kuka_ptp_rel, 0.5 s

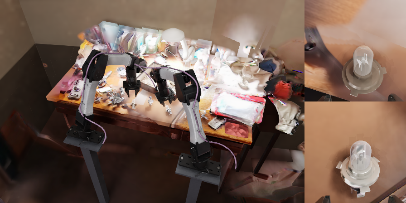R joints 43 123 98 -66 12 6, 319 -59 66, 12 -16 -98, 59 -78 20, 35. L joints -24 114 88 -68 3 -49, 318 157 76, -10 -1 -99, 42 -91 -3, 35. Camera -674 -285 1038, 69 22 -68, 30 -95 0

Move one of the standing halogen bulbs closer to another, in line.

R: PTP_REL {A1 -0.65, A2 1.52, A3 -4.05, A4 6.06, A5 0.13, A6 -0.65}
R: GRIP(34.1)
L: PTP_REL {A1 -0.23, A2 1.43, A3 -4.63, A4 6.19, A5 -0.14, A6 -0.07}
L: GRIP(35.0)
